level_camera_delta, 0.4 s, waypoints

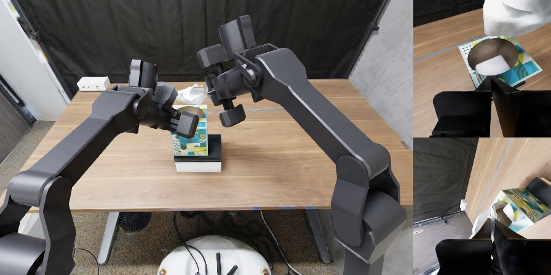R 1 325 474, -43 62 66, 34 78 -52, 0. L -98 411 456, 30 72 63, 90 0 -43, 0. Camera 637, -1 73 69, 100 2 0

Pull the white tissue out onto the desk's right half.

R517505500498502500500 L500487500498500501534
